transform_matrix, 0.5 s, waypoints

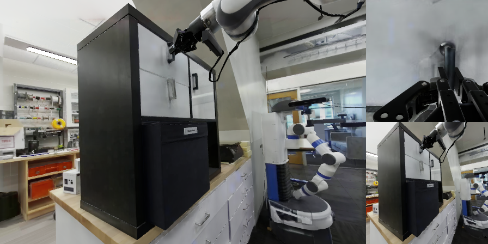R 760 15 674, 95 1 -31, 0 100 2, 15. Camera 378 523 342, 57 -82 4, -82 -57 -5
matrix: -0.308 -0.004 0.951 0.760 0.017 1.000 0.010 0.015 -0.951 0.019 -0.308 0.674; gripper: 0.015

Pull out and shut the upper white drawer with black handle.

matrix: -0.310 -0.004 0.951 0.613 0.014 1.000 0.009 0.013 -0.951 0.016 -0.309 0.665; gripper: 0.000
